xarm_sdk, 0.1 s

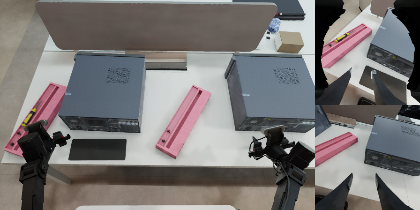R 314 -423 189, 83 12 -54, 20 -98 8, 51. L 323 417 181, 74 19 -65, 34 -93 12, 48. Camera -4 -2 999, 50 -1 -86, 0 -100 1
right.set_servo_cartesian([314.0, -423.0, 189.3, 171.6, -56.7, 18.4])
right.set_gripper_position(494)
left.set_servo_cartesian([323.4, 416.7, 180.8, 169.4, -48.8, 28.2])
left.set_gripper_position(464)

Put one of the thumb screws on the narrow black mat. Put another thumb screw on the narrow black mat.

right.set_servo_cartesian([317.9, -364.3, 170.1, 172.6, -48.5, 21.1])
right.set_gripper_position(473)
left.set_servo_cartesian([329.1, 479.2, 163.1, 170.9, -38.3, 35.7])
left.set_gripper_position(395)
